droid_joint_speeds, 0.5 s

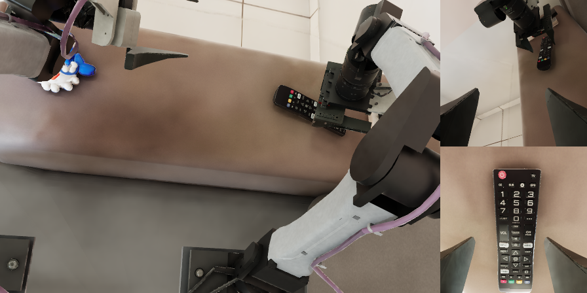R joints -20 112 76 -52 21 85, 332 -377 203, -8 -36 -93, -97 26 -2, 79. L joints -19 110 49 79 75 18, 341 -58 368, -8 -99 8, -81 2 -58, 75. Camera 11 15 868, 29 -25 -92, 5 -96 27

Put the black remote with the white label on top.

[0.00, 0.01, 0.02, -0.01, 0.00, 0.02, 0.09, 0.00, 0.00, 0.00, 0.00, 0.00, 0.00, 0.15]
